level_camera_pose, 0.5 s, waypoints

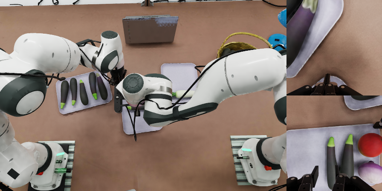R -35 913 261, -1 100 8, -6 -8 99, 36. L -141 997 408, -1 97 -24, 58 20 79, 0. Camera 1025, 0 95 32, 100 0 0
R491728315499600508494492599036 L465749352499597476558520579000

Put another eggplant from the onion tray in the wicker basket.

R488741318499600500490500599037 L465751352499597476558520579000
